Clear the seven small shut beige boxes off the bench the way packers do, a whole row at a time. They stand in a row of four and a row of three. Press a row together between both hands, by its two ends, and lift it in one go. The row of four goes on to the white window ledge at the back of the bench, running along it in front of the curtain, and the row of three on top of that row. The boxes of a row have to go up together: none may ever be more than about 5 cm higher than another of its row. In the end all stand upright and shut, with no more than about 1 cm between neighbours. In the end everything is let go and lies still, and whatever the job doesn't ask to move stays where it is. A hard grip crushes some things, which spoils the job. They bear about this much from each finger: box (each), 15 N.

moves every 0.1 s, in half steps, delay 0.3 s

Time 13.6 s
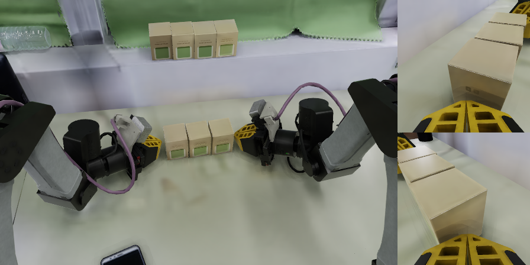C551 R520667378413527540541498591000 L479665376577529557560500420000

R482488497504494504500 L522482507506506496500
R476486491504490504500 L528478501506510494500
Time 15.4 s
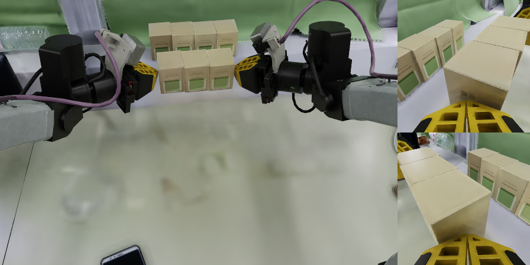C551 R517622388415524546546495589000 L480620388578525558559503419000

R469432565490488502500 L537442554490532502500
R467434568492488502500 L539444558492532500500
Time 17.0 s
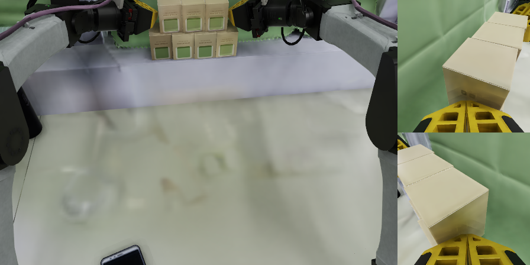C551 R516614423418531548551503586000 L478612423580532550554497416000

R504506494496496498500 L504518490494506502500
R510490496502498500500 L496502494498504500500
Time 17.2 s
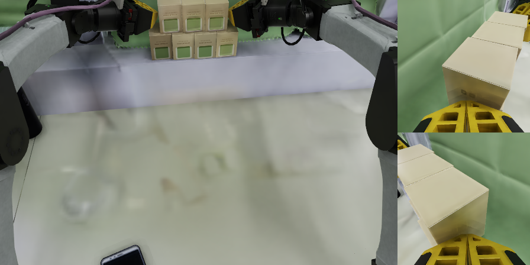C551 R516614423418531548551503586000 L478612423580532550554496416000

R516476495508496502500 L484488493504504498500
R522460495514494505500 L474474495508504498500
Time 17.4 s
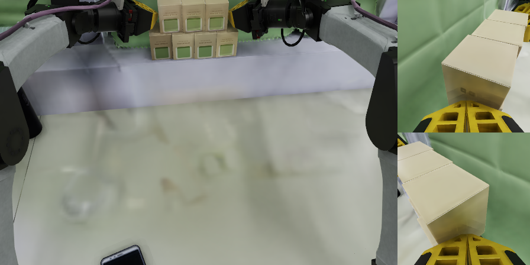C551 R516615423418532547551504586000 L478613423580533550554496416000

R530456493516492505500 L466470492510504498500
R540450496516494503500 L456462494512502499500
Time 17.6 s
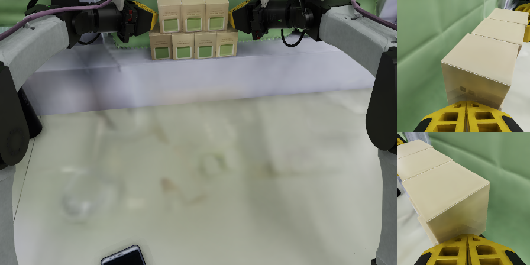C551 R516615422418532547551504586000 L478613423580533550554496416000

R542452496516496503500 L460462492512504499500
R538452494514496503500 L469460488512504499500
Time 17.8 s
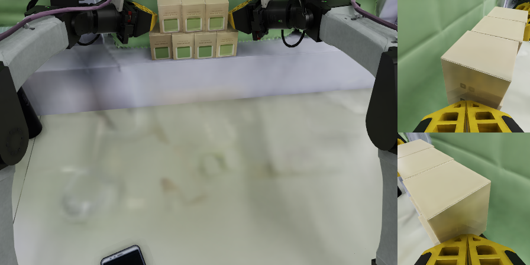C551 R516615422417531546550504587000 L477613423581533550554495416000

R524454491514496503500 L483458485512506499500
R515454489512494501500 L493458484510506498500
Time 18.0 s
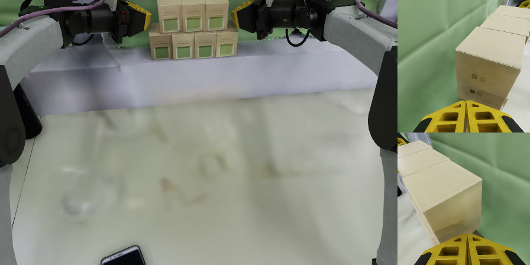C551 R520615423417530547550503587000 L473614424580532551555496417000

R509456486512494501500 L497456482510506498500
R509456486512496501500 L497456484510506498500
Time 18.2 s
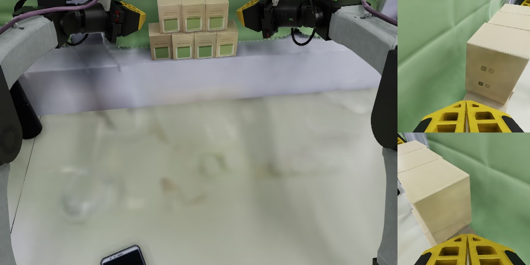C551 R522615424417530547550503587000 L471614424580532551555496417000

R509456488510496502500 L497458484510504500500
R509456488510496502500 L497458484510504500500
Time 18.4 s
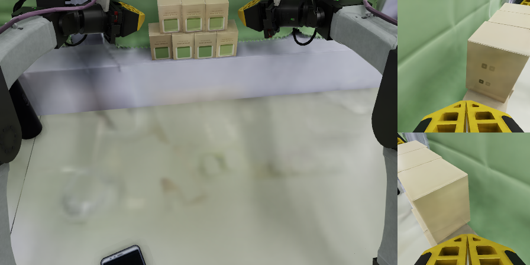C551 R522615423417529547549502587000 L471614424580532550554496416000

R508458490510498502500 L497460486510504500500
R508462492508498500500 L496470490506502500500
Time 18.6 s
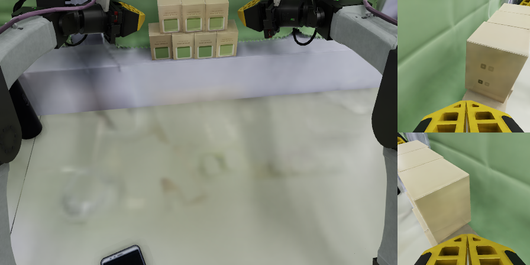C551 R522614423416529546549502587000 L471614424581532550554496416000

R504474494506500500500 L498488494
R500490498
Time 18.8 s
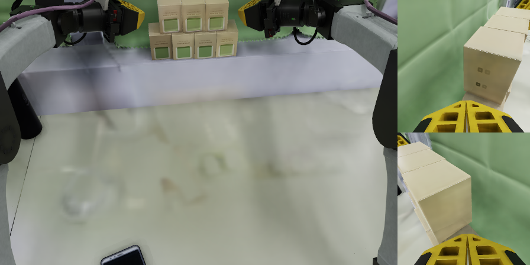C551 R522613423416528546548501588000 L471610423581530550553499415000

L500508502
R500506502 L500508502
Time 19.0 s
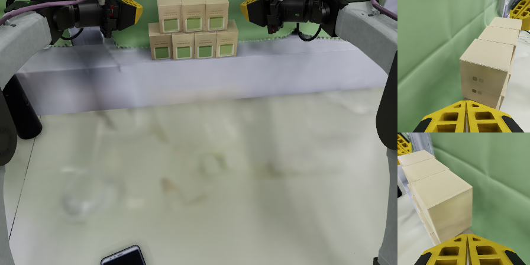C551 R523610422416527547548499588000 L471608422581529551553500415000

R500504502 L500506502
R498504502 L500504504
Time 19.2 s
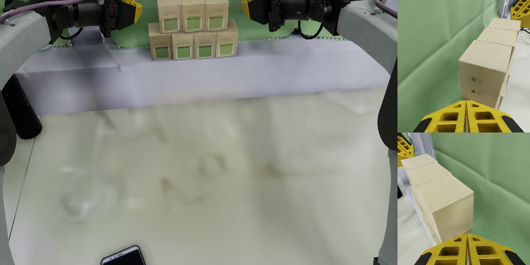C551 R523609422416526547548498588000 L470608422581529550553500415000

R498504502 L500502504
R500504502 L500502504
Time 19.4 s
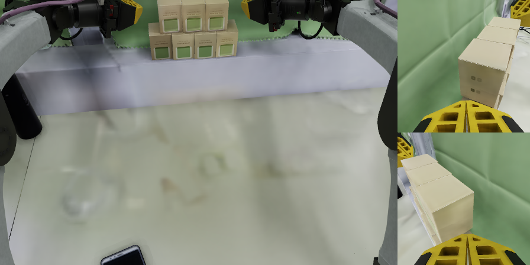C551 R523609422416526547548498588000 L470608422581530550553500415000

R500504502 L500502504
R500504502 L500502504
R500504502 L500502504
R500504502
R500504502
R500504502 L500502504
R500504502 L500504502
R500504502 L500506502
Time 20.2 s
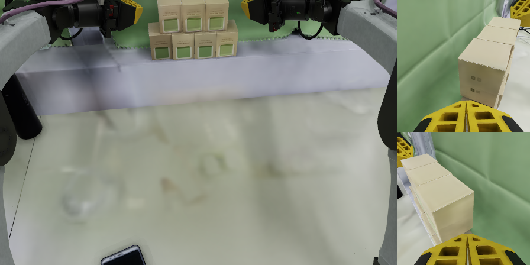C551 R523609422416526547548498588000 L470608422581530550553500415000

R500504502 L500508502
L500506502
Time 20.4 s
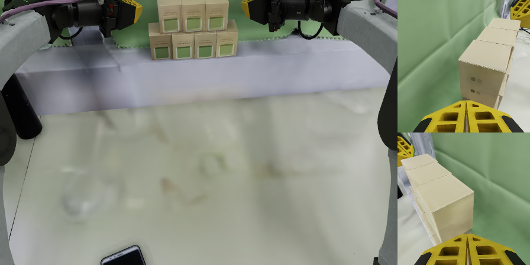C551 R523609422416526547548498588000 L470608422581529550553500415000

R519498477500500500540 L485502475500500500540
R536494452500500500540 L470500449500500500540
R548490416500500500540 L460492412500500500540
R553468394506498502540 L457460388506502498540
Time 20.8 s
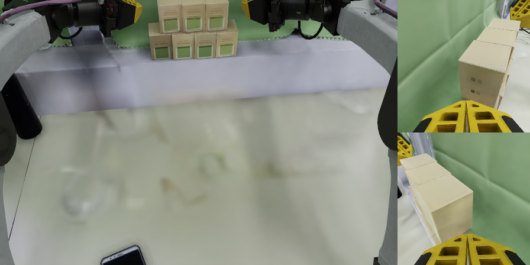C551 R523609422416527547548498588007 L470608422581529550553500415008

R539458400512496503540 L471436391516504497540
R522458413514492503528 L487434403518506497528
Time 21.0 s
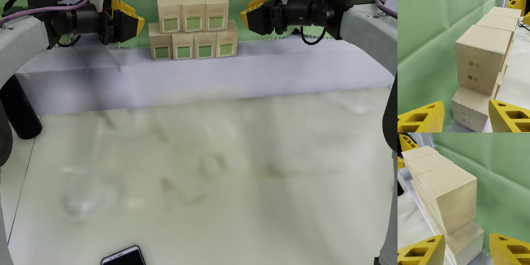C551 R526612418417529547549501587043 L468613418580533550554495416044

R506474448512492503512 L499456438516508499512
R501494472506492502500 L504480466508506498500
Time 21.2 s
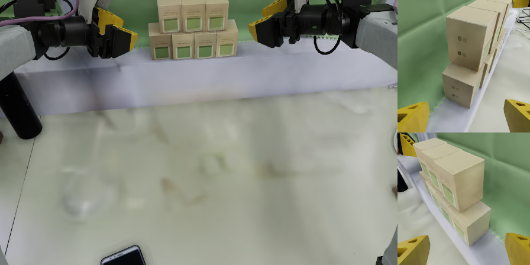C551 R531610410418530548551502586074 L464613410579534550555494417075

R501504488502494502500 L503494484506506498500
R502506492 L501498486
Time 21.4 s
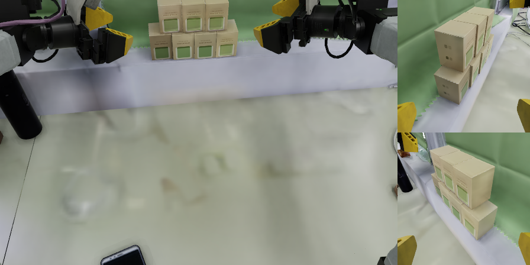C551 R532606404417528549550499586091 L462607404580531551555497416093

R500506492 L503494486
R500506492 L501494486
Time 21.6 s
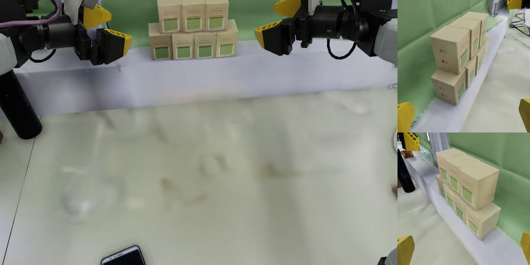C551 R532605402417527548550498587093 L462606402580530551554498416094

R500506492 L501492488
R500500496 L500488490
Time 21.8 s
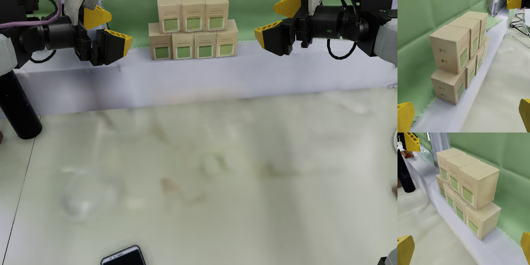C551 R532605402417527548550498587093 L462606402581530551554498416094

R500496498 L500484492
R500494498 L502488494
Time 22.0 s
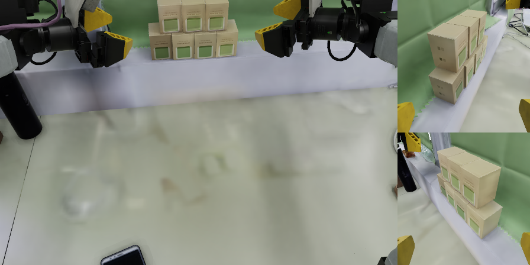C551 R532606402416527547549499587093 L463607401581530550553498415094

R500496498 L500496498
hold
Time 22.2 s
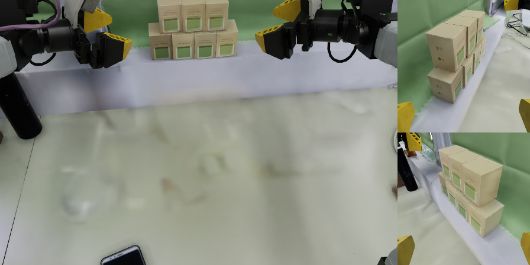C551 R532607401416527547548499588093 L463607401581529550553499415094

L500508502
L500508502
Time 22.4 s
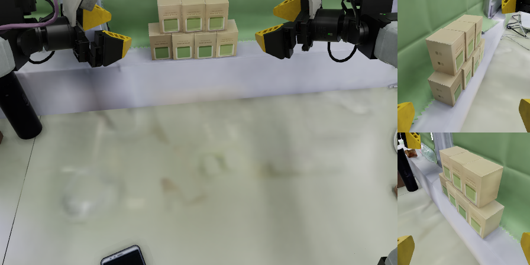C551 R532606401415526546548499588093 L463604400582528550552500415094

L500506502
L500506502
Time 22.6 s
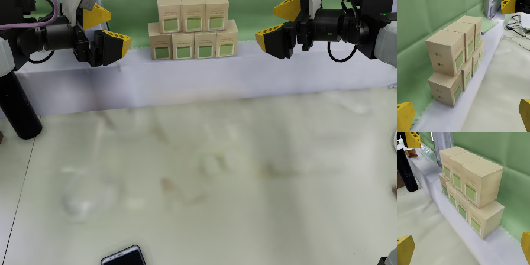C551 R532606401415526546548498588093 L463605400582528550552500415094

L500506502
L500506502
L500506502
L500506502
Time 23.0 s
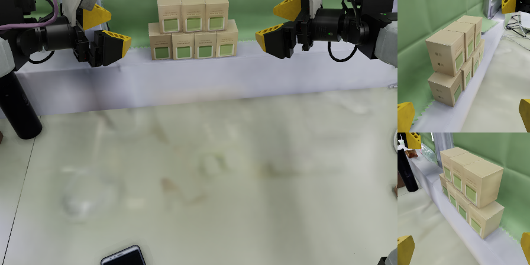C551 R532606401415526546548498588093 L463605400582528550552500415094

L500504502
L500506502
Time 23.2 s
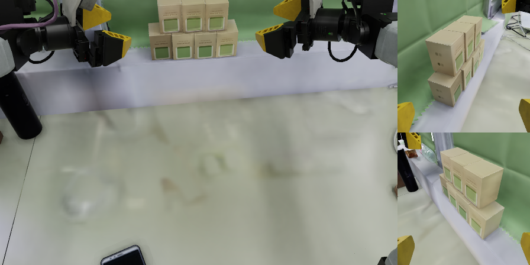C551 R532606401415526546548498588093 L463605400582528550552500415094

L500506502
L500504502
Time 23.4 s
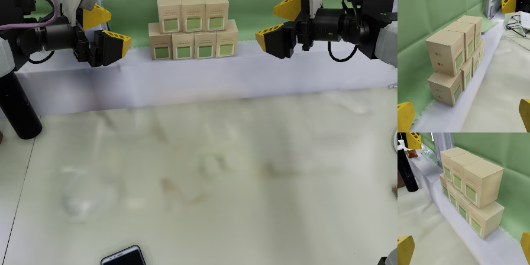C551 R532606401415526546548498588093 L463605400582528550552500415094

L500504502
L500504502
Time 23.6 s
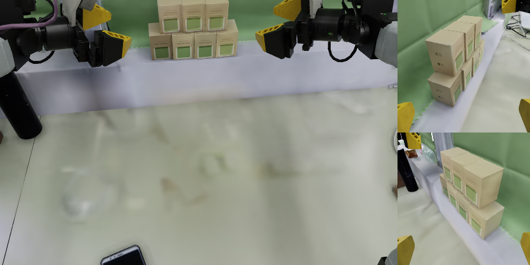C551 R532606401415526546548498588093 L463605400582528550552500415094

L500504502
L500504502
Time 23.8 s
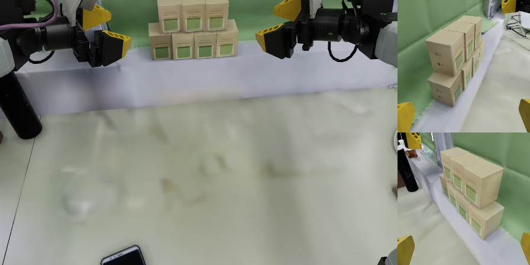C551 R532606401415526546548498588093 L463605400582528550552500415094

L500504502
L500504502
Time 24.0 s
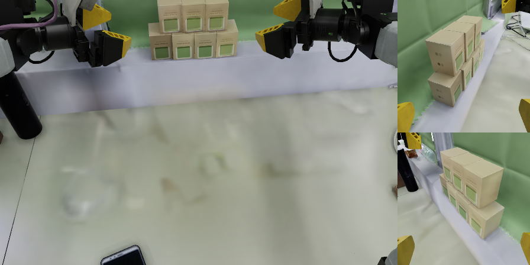C551 R532606401415526546548498588093 L463605400582528550552500415094

done
